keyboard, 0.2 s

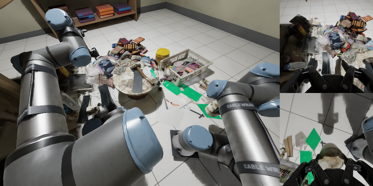R 459 567 267, 0 100 -1, -63 -1 -77, 80. L -352 387 543, -19 88 44, 92 1 39, 88. Camera 578, -3 82 57, 100 4 0

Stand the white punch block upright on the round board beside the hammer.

R> a36 r30 w32 x40
